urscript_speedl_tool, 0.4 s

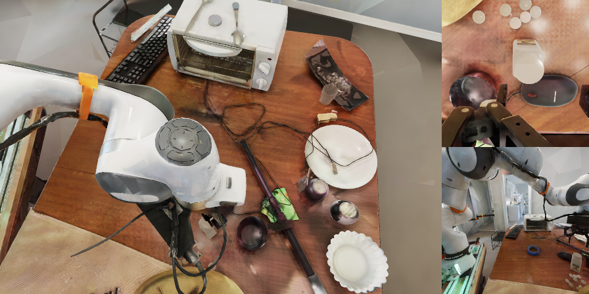R -41 660 164, 2 100 -2, -65 3 76, 71. Camera 836, 0 89 45, 100 0 0

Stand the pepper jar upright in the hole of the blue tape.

speedl(in_tool([0.014, -0.024, 0.009, 0.00, 0.01, 0.00]), a=5)
rq_move(50)
